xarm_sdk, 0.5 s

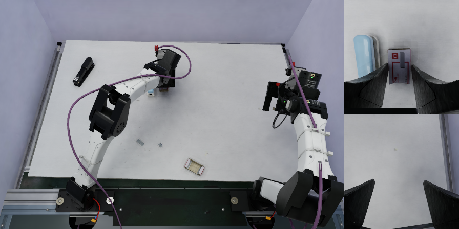R 301 -386 178, 67 -13 -73, -19 -98 0, 94. L 505 38 37, 65 1 -76, 2 -100 0, 43. Camera -175 12 948, 49 -1 -87, 0 -100 1
right.set_servo_cartesian([300.9, -385.9, 177.8, -179.9, -43.3, -10.9])
right.set_gripper_position(850)
left.set_servo_cartesian([505.2, 37.7, 37.3, 179.8, -40.3, 1.5])
left.set_gripper_position(388)

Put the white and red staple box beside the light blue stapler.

right.set_servo_cartesian([300.8, -385.8, 177.7, -179.8, -43.3, -10.9])
left.set_servo_cartesian([503.1, 39.0, 29.0, 180.4, -39.3, 0.2])
left.set_gripper_position(328)
